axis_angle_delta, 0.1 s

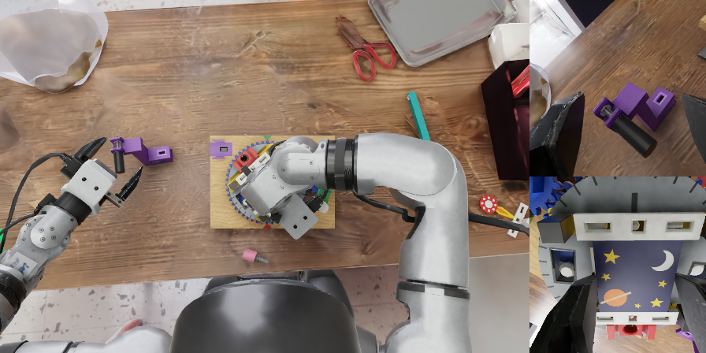R 248 -4 108, 25 -2 -97, -61 77 -17, 53. L 304 243 136, 80 -43 -41, -59 -70 -41, 69. Camera 106 9 737, 24 -1 -97, -5 -100 0

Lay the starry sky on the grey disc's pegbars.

right position: 0.2 -0.1 -0.7; rotation: -0.63 -0.77 -0.11 0.3; gripper: 1.3
left gripper: 7.0
